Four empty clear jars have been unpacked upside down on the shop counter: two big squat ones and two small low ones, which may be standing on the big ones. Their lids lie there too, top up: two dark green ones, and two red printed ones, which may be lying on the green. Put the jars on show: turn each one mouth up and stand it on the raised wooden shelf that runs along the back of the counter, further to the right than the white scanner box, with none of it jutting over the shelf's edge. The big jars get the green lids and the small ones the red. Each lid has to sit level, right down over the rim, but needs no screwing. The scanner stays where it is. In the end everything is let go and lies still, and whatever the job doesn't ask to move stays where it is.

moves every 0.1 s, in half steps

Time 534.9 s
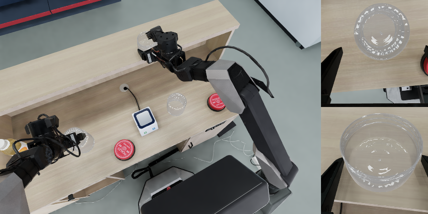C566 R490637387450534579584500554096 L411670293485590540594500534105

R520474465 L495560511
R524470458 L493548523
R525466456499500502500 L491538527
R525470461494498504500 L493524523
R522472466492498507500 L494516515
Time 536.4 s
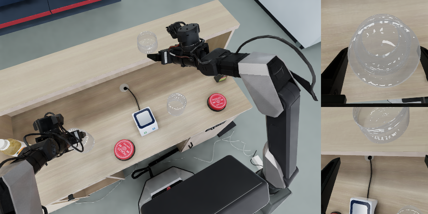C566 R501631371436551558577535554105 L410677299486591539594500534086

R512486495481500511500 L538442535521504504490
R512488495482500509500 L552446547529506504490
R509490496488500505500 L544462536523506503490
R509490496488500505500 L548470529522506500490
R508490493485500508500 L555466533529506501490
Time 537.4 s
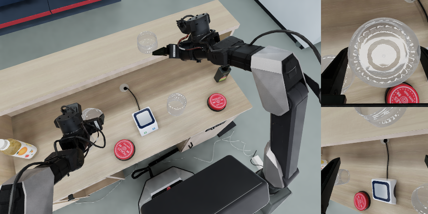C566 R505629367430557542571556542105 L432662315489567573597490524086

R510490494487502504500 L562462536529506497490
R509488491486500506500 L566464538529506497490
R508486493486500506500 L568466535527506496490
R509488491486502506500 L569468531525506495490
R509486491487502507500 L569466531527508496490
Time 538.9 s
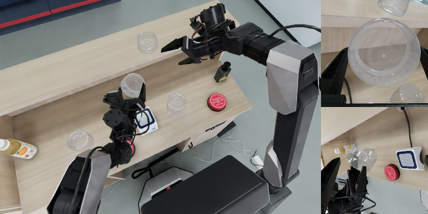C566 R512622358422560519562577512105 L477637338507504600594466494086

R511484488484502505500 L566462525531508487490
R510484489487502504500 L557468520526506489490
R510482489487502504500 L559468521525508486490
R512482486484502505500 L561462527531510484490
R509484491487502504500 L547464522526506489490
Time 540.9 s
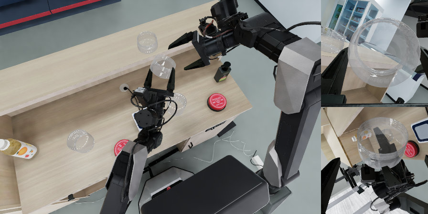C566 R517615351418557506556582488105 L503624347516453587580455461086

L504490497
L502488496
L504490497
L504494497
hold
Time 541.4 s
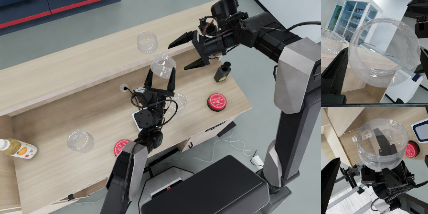C566 R517615351418557506556582488105 L504623347516452587580455460086

hold
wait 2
R490508497
R480516494
R463532485
R450542479
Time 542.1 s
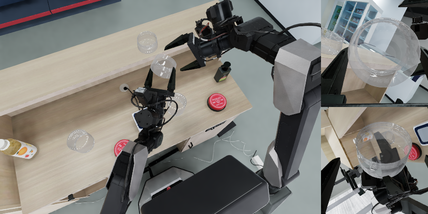C566 R512618350417556507555583488105 L504623347516452586580455460086

R445542476
R445538481
R459532488
R475526492
R490514497
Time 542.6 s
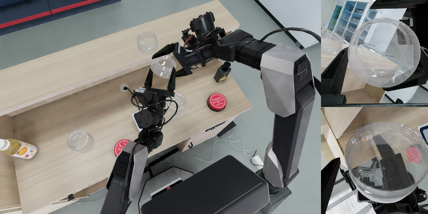C566 R503624348417556506555583488105 L504623347516452586580455460086

R496508498
R498504499500500500460
R498504499500500500460
R499504497499500497460
R498504499501500498460
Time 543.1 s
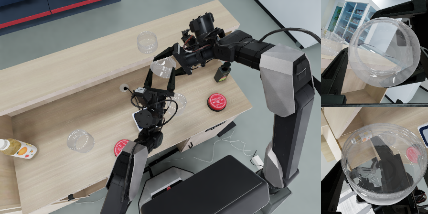C566 R503625348417556506555583488086 L504623347516452586580455460086

R496504498500500500460
R496504498500500500460
hold
hold
L502500501498500499521
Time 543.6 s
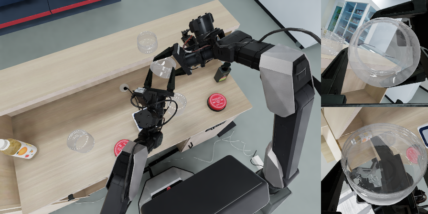C566 R503625348418556507555582488086 L503623347516452586580455460086

L502500501498500499521
L503502499500500500518
R504498502
R505496503 L495500502
R504498502 L495500502
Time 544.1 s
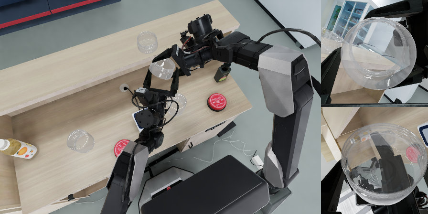C566 R502626347418556506556582488086 L504623346516452586579454460105

L495500502
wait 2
R505496512
R508494520
R517496540504502500490 L493502501495498502500
R524498555510502498490 L487506503491496504500
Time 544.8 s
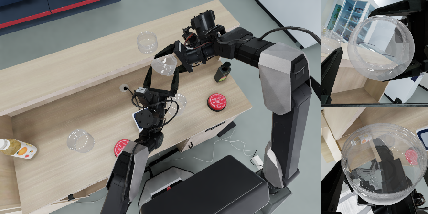C566 R505624352418557508556582490086 L504623346516454587580454461105

R531506566518502496490 L471516503482494509500
R534510569525502495490 L458520503475492514500
R539514565530504493490 L443528493469490518500
R541514564534506491490 L436530481466488518500
R543512556533504488490 L434534471466488518500
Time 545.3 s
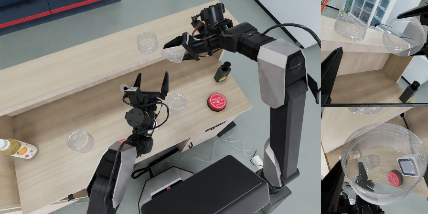C566 R514627367422558524561579509086 L493630344514477596588458477105

R542506549532504490490 L436536467467490517500
R531502536523504494490 L452526475476494512500
R531504532520504492490 L449528476477494510500
R534502535525504490490 L444534473474494511500
R535502533523504490490 L443532475476494512500
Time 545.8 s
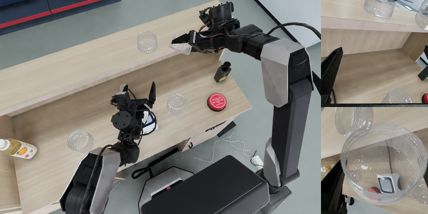C566 R521628376426557537566571523086 L482637339510498599592463490105

R534502531522504489490 L441528474477492510500
R535500533523504490490 L440532472475492510500
R537500533522504489490 L440534472475492510500
R538502535522504489490 L437532470475492510500
R539500538522504489490 L438534464473494509500
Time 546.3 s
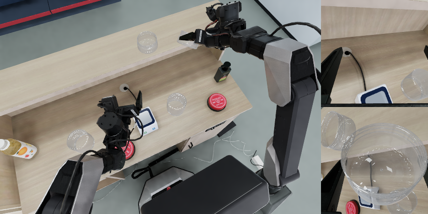C566 R529628384433555550574559534086 L469645332504519598595470502105

R540502541522506489490 L438534464473494509500
R543506547521508486490 L437534465476492508500
R543510551521508486490 L437536465476492508500
R544512554520508488490 L435540464473494509500
R528510537513504493490 L457524478482496504500
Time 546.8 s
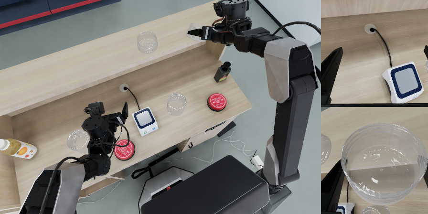C566 R540629396443551564582542540086 L453654324496541591597479514105

R530506538513506493490 L457520478485496503500
R538504549517506489490 L452528471479496505500
R549504559521508486490 L437536465473494504500
R533504542514506491490 L454522476483496502500
R534510538511508492490 L456520475483496502500
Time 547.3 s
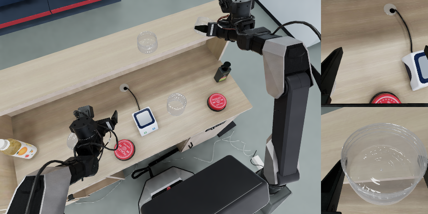C566 R549630406450547573587530540086 L442661317492556582597485520105

R544508545517508489490 L452526466479494502500
R555506555521510486490 L440530460474492502500
R539506538512508490490 L456516475485496503500
R538508535510506489490 L460516477484496501500
R549506541516508486490 L452526471478496500500
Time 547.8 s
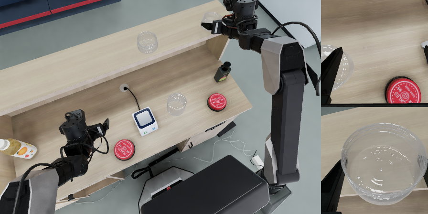C566 R559631415459542581591516538086 L432668310488570571596490525105

R559502548519510485490 L441532465474494502500
R555512546515510488490 L437532465474492502500
R543518543513508489490 L442532464473494500500
R535522536510508489490 L445528467474494498500
R522514523505504494490 L465520480485496499500
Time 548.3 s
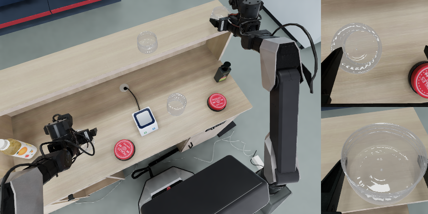C566 R569633424469536588595502533086 L419674301485583554595497531105

R510514516 L473514482488496501500
R504510513503502499490 L478516477485498499500
R503512513 L473516477486498497500
R502512510502500496490 L475512483489496499500
R503512508 L480510485491496500500
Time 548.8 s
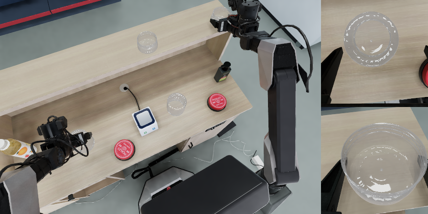C566 R571636427470535589595500532086 L414676297485588546594499534105

R501506507 L488508489492498498500
R502504505 L489508487492498498500
R500506504 L487508486494498499500
R500508504 L489508487494500499500
R500510504 L489508487494500499500
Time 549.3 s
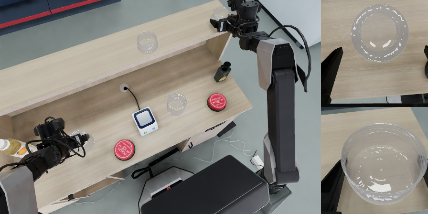C566 R571636428470534589595500532086 L411678295485590541594500535105

R501508503 L492506494
R500508500 L496504495
R500508500500502500514
R499506502500502500510
R499506502500500500509
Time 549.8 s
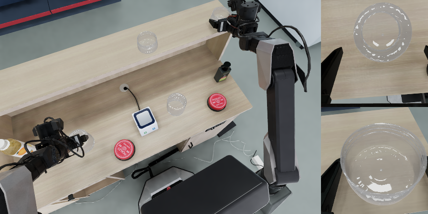C566 R571636428470533589595500531095 L410678294485590540594500535105

R500504500
hold
hold
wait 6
R502500496 L503508499
R503498495 L504518497
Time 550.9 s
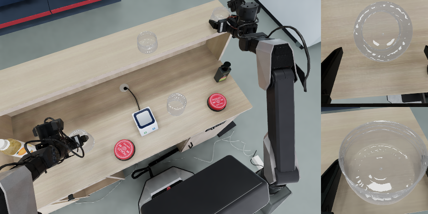C566 R571637428471534589595500531095 L410679294485591540594500535105

R506494485 L505538496
R506484479 L508552493
R512476468 L504556502
R516470461 L498554513
R513468453499500502500 L494542524
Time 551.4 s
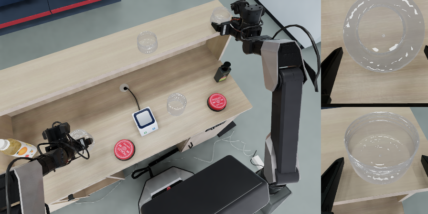C566 R573636422471534589595500531095 L411689294486591539594500535105

R508468450 L492534529
R500470453497498505500 L493520523
R491474457494496508500 L494512515
R480480465490494511510 L496504507
R471486469487494511510 L497500505
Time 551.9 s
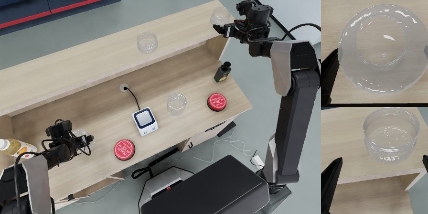C566 R572630412466537586594507533102 L410694298485591539594500535105

R464492475486492515506 L498498504500500500460
R454496476483490516500 L499498502500500500460
R452498480483492516500 L499498502500500500460
R450492479483492516500 L499498502502500501460
R449490476483492516500 L499486502502500501460
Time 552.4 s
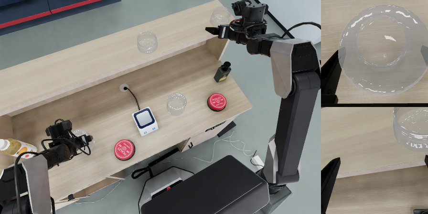C566 R563632406457545578590524536105 L410694298485591539594500535096

R452488475484492514500 L501476503
R453488474484492514500 L510460512506500501490
R455488474483492516500 L518442523513502502490
R457488474484492514500 L535438536521504504490
R461488475485494512500 L551442544528506503490
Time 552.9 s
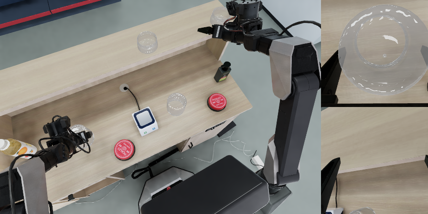C566 R552631400446550568584541536105 L411686301485588545594499534096

R472488481488496510500 L549462532521506502490
R472488481489496508500 L551466528521506502490
R471490478486494509500 L556462531527506500490
R469488477488494510500 L560460533527506500490
R472488479489496508500 L560458531527506500490
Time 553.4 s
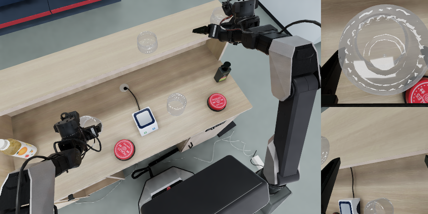C566 R545629395440553559579552533105 L424677310486575564596493528096

R473490475486496509500 L562458532530506499490
R473488475486496509500 L562458532528508499490
R474486476487496507500 L562460532526508498490
R473486477487494507500 L561458534526506498490
R474484476488494510500 L565456536528506499490
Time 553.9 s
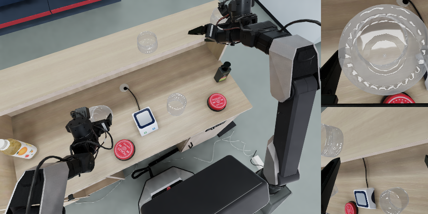C566 R540628389435556552575560529105 L436669317490560579597487522096

R483490485492498507500 L544474523517504498490
R484492483491498504500 L545474521518504496490
R480492478488496505500 L553470523521506495490
R475486474487496507500 L569460528525508495490
R484490483493498505500 L551472519517506498490
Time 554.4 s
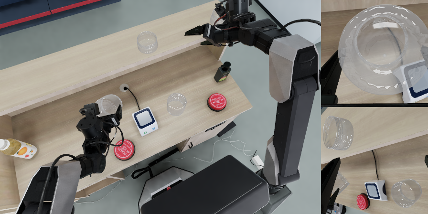C566 R535626384431557544571567524105 L449659324496543590597480514096

R482488482491498504500 L548474520516504495490
R481488477487496507500 L553466525522504493490
R476486472486496509500 L566456529526506493490
R486492484491498504500 L549470518518506496490
R485488481491496504500 L546472519517506493490
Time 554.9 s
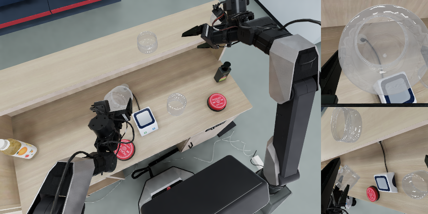C566 R532625380428558538567572518105 L460653329500529596596475507096

R481486475488496505500 L552464527522506491490
R479486471486496506500 L564456533527506491490
R478484468485496508500 L572456530527508491490
R478482468485498508500 L571456528528508490490
R480484469486498506500 L564458524526506489490
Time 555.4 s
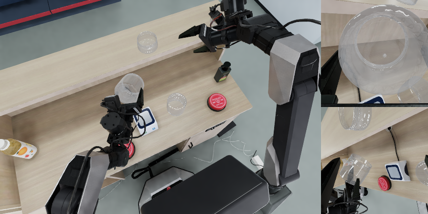C566 R527623373424559529563577509105 L473643336506508599595468497096

R481482468486496506500 L566458525526508489490
R481482468484496505500 L568456526529508488490
R482482470486496506500 L561460522526506489490
R481482468486496506500 L562462523525508486490
R483484464482496504500 L565458527529510483490
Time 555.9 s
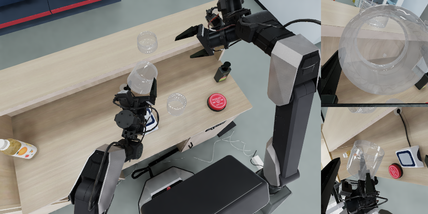C566 R523620365421559518560580500105 L486634343511486598591461484096

R484482469487496504500 L554464521524508488490
R487482473488498505500 L551470515524508488490
R489486474487498504500 L547468513525508486490
R489486474489498503500 L544466511524508488490
R492488485495498502500 L533480506514506491490
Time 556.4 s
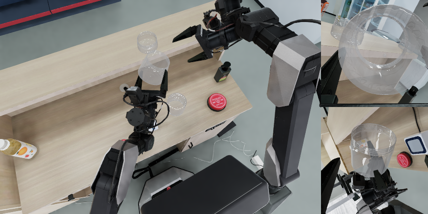C566 R521617360419558511557582492105 L496628347514467593585456471096

R494492486495498502500 L527482500513504493490
R495492488495498502500 L526482498513504493490
R493494487495498502500 L527478496514504491490
R494492490 L524480497513504493490
R496494491496498503500 L522486496510504494490
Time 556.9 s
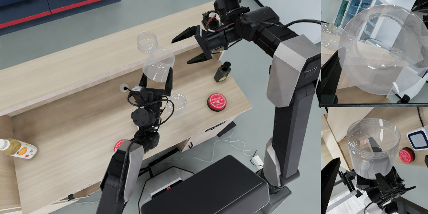C566 R520616357419557509557582490105 L500624347514458590582455466096

R497494492 L517490498506504496490
R497494492496500500500 L518488496506504496490
R496494491 L519486494509504496490
R495494493497500501500 L519486494509504496490
R498496495 L514494494505504496490
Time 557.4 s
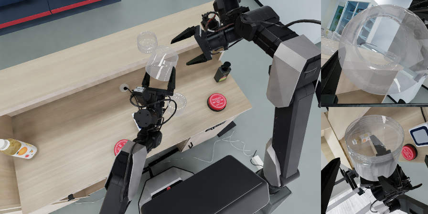C566 R519615356418557507556582488105 L502623347515453587581455462096

R499496497 L509496496
L506496496
L506494496
L506494496
L505496498
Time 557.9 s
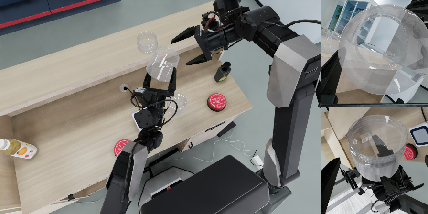C566 R519615356418557507556582487105 L503623347515453587580455461096

L504496497
L501498498
hold
hold
hold
R489504495
